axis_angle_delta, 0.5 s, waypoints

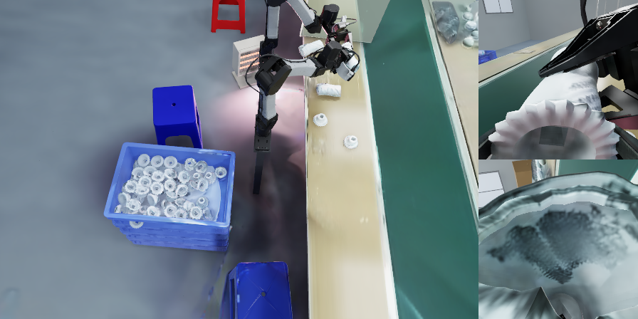R 367 35 238, 75 58 -33, -34 -10 -94, 56. L 353 91 236, 40 -91 0, -91 -40 0, 69. Camera -53 -1111 1389, -3 46 -89, 100 7 0

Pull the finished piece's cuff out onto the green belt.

right position: 3.1 -5.1 -0.2; rotation: -0.20 -0.11 -0.97 14.1; gripper: 1.5
left position: -0.4 2.5 -0.2; rotation: -0.01 0.32 0.95 1.7; gripper: 2.8
